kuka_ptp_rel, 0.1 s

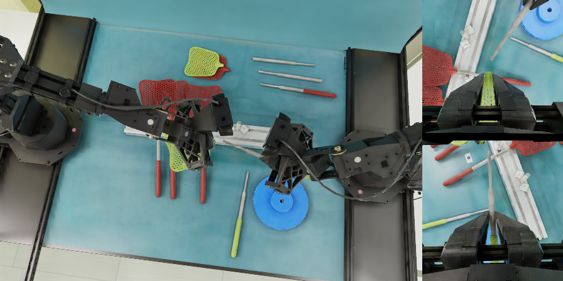R joints 23 -21 42 -31 46 58, -48 -145 173, 19 54 -82, 95 -32 1, 8. L joints -8 7 12 18 44 -35, -21 -13 169, 15 -49 -86, -95 -30 1, 9. Camera -239 -27 897, 29 2 -96, 11 -99 1

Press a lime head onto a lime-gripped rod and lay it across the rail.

R: GRIP(0.0)
L: PTP_REL {A1 -0.01, A2 -0.04, A3 -0.03, A4 -0.01, A5 0.06, A6 0.01}
L: GRIP(0.0)
